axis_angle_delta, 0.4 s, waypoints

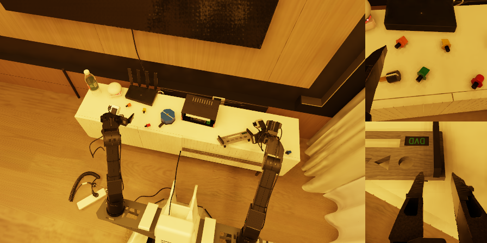R 514 -319 83, 51 28 -81, 49 -87 0, 24. L 430 440 175, 93 -9 -35, -9 -100 0, 101. Camera -202 -51 1320, 49 12 -86, 24 -97 1

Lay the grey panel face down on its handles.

right position: 1.8 1.1 -3.1; rotation: 0.77 0.10 0.63 0.6; gripper: 2.4
left position: 0.0 0.0 0.0; rotation: -0.02 0.49 -0.87 0.1
